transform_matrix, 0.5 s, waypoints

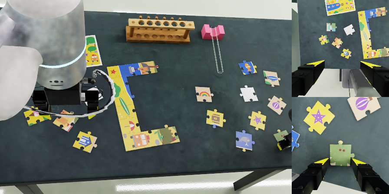R 436 -417 12, -1 0 -100, 29 -96 0, 57. L 461 273 190, 0 -1 -100, 1 -100 1, 85. Camera 145 206 850, 48 -16 -86, -7 -99 15
right matrix: 0.956 0.294 -0.005 0.436 0.294 -0.956 -0.003 -0.417 -0.006 0.001 -1.000 0.012; gripper: 0.057
left matrix: 1.000 0.011 0.003 0.461 0.011 -1.000 -0.006 0.273 0.003 0.006 -1.000 0.190; gripper: 0.085

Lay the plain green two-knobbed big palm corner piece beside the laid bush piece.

right matrix: 0.957 0.289 -0.006 0.434 0.289 -0.957 -0.001 -0.417 -0.006 -0.001 -1.000 0.012
left matrix: 1.000 0.010 0.002 0.461 0.010 -1.000 -0.006 0.273 0.002 0.006 -1.000 0.190
